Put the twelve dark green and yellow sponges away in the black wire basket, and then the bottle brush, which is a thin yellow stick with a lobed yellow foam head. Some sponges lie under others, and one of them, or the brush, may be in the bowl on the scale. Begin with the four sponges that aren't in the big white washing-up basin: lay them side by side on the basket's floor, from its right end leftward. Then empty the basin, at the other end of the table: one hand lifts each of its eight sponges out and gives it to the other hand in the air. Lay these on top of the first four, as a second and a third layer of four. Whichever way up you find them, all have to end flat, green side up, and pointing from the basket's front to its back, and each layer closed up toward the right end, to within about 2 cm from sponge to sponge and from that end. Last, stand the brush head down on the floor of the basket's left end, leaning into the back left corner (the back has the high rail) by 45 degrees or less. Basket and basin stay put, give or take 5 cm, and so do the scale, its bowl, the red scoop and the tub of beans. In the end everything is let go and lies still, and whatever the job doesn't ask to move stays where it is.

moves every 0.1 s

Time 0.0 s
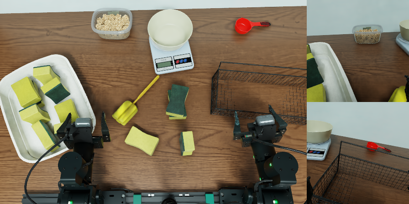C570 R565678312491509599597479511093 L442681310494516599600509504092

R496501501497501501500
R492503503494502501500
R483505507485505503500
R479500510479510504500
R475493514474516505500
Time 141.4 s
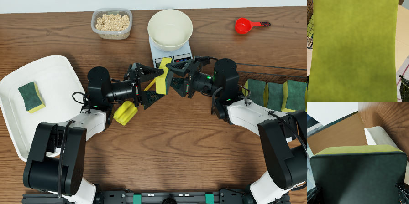C570 R502680344411518541501592462056 L500675332597507524497408540082

R501503499 L484501495
R507502499499499496500 L464502492502496502500
R513501498499498494500 L447505489504492505500
R525496497501496488500 L434510489511484511500
R537484500506494484500 L429509491520478517500
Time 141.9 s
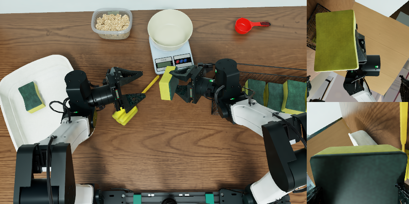C570 R508690340414535537512584447056 L481675330592513537497408540082

R541468503513491482500 L428515492523475525500
R541460506518488481500 L426520496523473532500
R545462505519486479500 L424523499521474539508
R550467505519484477500 L422525499518475543508
R559469506519483472500 L419526500513478547500
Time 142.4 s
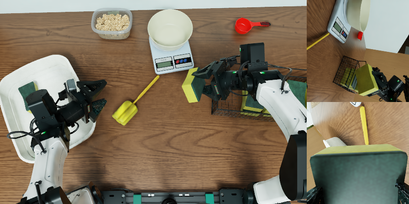C570 R528685337424560525541573446056 L451680327563534570522406526089

R568472508518482467500 L417525500507481550500
R578480509516481461500 L415522500501485552500
R586489509513480457500 L412517501497488554500
R591493506510480455500 L410518499490492553500
R594494504507480453500 L409524496483494551500
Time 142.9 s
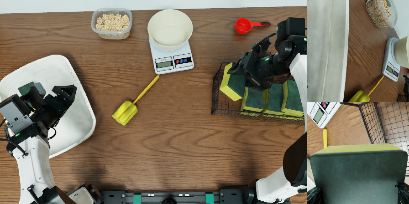C570 R559679338455588518579548463056 L420687327519562576565434537089

R594496501505481453500 L408526493476498549500
R593498498502483454500 L408526490471500546500
R575515496499486463500 L416530489470503540500
R558530496498490471500 L425535487470504534500
R535537496497493483500 L449537486476503523500
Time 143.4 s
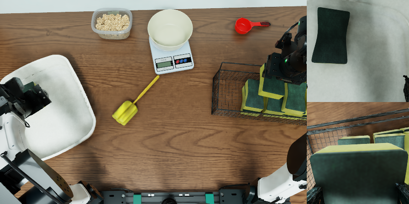C570 R586684339497598519598507479056 L390696326484583553586485549089

R519537490495496491500 L468535486482502514500
R511521494497498495500 L481523489489501508500
R506510495497499498500 L487515491493500505500
R505503497 L491510492495499503500
R504502498 L493509493496499501500
